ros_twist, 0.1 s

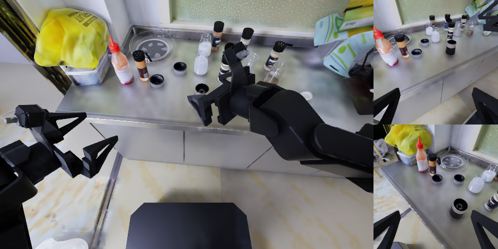R 483 -29 195, 69 59 -42, 65 -76 0, 99. L 390 216 170, 77 -53 -35, -57 -82 -1, 99. Base. Camera 216 25 488, 50 -1 -86, 0 -100 1

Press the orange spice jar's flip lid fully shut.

right_twist: {linear: {x: 0.000, y: 0.000, z: 0.000}, angular: {x: 0.00, y: 0.00, z: 0.00}}
right_gripper: {position: 0.099}
left_twist: {linear: {x: 0.000, y: 0.000, z: 0.000}, angular: {x: 0.00, y: 0.00, z: 0.00}}
left_gripper: {position: 0.099}
cmd_vel: {linear: {x: 0.045, y: 0.018}, angular: {z: -0.03}}
